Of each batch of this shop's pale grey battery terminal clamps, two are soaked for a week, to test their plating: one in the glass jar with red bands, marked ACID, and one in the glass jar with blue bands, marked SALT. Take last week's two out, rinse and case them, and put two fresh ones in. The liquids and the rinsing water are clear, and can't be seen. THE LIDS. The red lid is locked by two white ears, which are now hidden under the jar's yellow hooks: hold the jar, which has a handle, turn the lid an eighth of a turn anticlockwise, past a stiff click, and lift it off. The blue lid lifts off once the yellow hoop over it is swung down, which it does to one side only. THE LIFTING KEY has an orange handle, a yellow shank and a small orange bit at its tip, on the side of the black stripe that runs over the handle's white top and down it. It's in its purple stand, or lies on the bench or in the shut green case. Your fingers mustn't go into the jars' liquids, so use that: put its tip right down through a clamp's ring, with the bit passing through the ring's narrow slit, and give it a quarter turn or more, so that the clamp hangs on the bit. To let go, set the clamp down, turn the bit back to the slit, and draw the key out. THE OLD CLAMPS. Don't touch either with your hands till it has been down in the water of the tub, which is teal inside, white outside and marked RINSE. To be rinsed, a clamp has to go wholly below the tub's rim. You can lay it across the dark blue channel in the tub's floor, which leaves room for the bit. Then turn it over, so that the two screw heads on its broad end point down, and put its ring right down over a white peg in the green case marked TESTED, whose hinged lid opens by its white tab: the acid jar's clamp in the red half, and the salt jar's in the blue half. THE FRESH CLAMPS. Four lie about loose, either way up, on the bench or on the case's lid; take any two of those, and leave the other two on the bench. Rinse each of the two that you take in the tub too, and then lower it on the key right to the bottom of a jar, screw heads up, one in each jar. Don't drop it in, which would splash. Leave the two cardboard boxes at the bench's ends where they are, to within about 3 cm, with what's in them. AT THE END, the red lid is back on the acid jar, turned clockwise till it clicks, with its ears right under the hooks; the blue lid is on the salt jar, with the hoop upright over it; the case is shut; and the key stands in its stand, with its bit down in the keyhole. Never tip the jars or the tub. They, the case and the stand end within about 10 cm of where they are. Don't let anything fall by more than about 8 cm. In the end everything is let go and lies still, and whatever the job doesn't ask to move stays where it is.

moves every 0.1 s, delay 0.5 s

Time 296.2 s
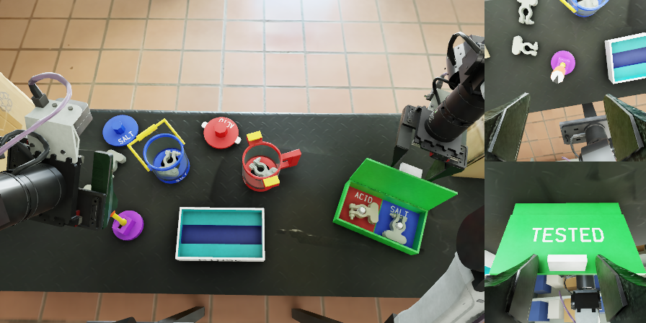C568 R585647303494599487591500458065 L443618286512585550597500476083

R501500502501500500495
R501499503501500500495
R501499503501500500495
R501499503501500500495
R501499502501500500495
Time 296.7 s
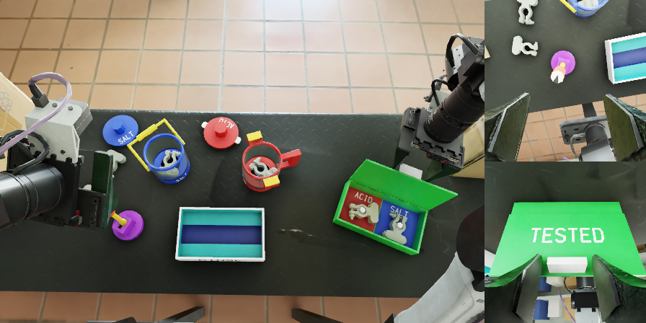C568 R585647303494599486591500458056 L443618286512585550597500476083

R502499502501500500495
R501499502501500500495
R501499502501500500495
R501499503501500500495
R501499502501500500495
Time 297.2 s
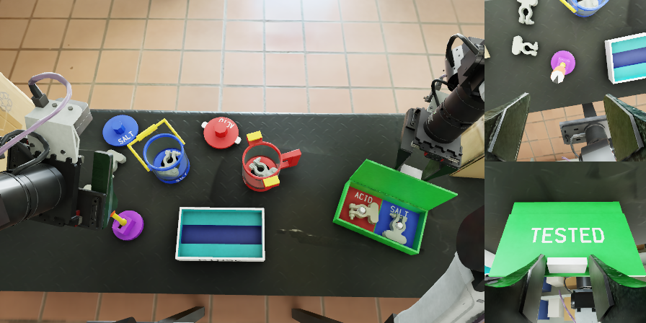C568 R585647303494599486591500458048 L443618286512585550597500476083

R501500503501500500495
R500500502501500500495
R500500502501500500495
R500500502501500500495
R497500497502500500508
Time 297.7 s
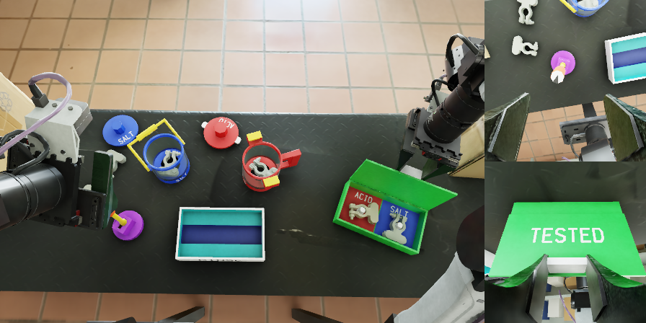C568 R585647303494599486591500458040 L443618286512585550597500476083

R494500491503501499500
R491502484508501497500
R490503478512501494500
R489505478517501492500
R492507483521502489500
